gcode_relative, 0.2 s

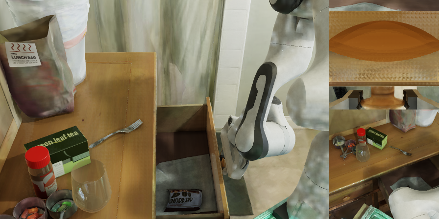R 346 -24 -184, 21 32 -92, 83 -55 0, 46. Camera -307 657 757, 65 -45 -61, -57 -82 0

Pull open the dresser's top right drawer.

G91 G1 X0.1 Y0.4 Z0.0 A0.0 B0.0 C0.0 S40.1
